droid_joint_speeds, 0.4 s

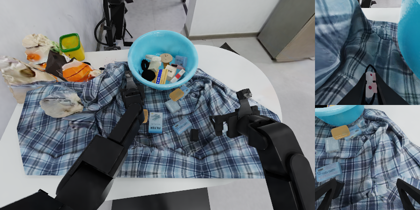R joints 16 15 -1 -123 -17 8 62, 433 -214 125, 68 19 -71, 27 -96 0, 99. L joints 15 0 -25 69 12 36 -21, 642 147 15, 84 20 -50, 23 -97 0, 15. Torso joints 57. Base. Camera 219 24 568, 50 0 -87, 0 -100 0

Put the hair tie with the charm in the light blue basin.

[0.00, 0.00, 0.00, 0.00, 0.00, 0.00, 0.00, 0.01, -0.02, 0.00, -0.01, 0.09, -0.05, 0.04, -0.11, 0.88, 0.000, 0.000, 0.000, 0.000]
